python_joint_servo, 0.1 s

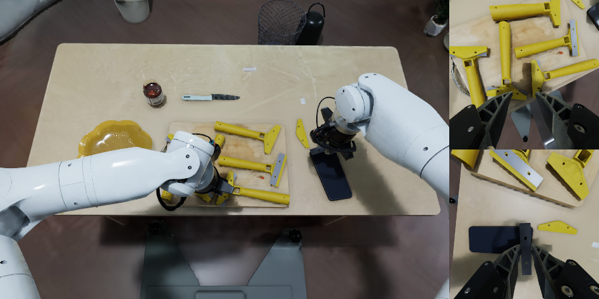R joints 1 -51 -27 -66 13 2 65, 502 -268 72, 0 1 -100, 93 37 0, 17. L joints 16 -48 2 -113 -145 36 69, 363 50 97, 15 -14 -98, -36 -93 8, 39. Camera 154 11 851, 38 1 -93, 6 -100 2
right.servo_j([0.017, -0.883, -0.473, -1.158, 0.226, 0.031, 1.128])
right.gripper.move(0.017)
left.servo_j([0.276, -0.845, 0.027, -1.965, -2.538, 0.625, 1.203])
left.gripper.move(0.039)

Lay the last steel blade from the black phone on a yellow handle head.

right.servo_j([0.031, -0.894, -0.472, -1.180, 0.211, 0.013, 1.128])
right.gripper.move(0.013)
left.servo_j([0.276, -0.739, 0.027, -2.008, -2.497, 0.701, 1.147])
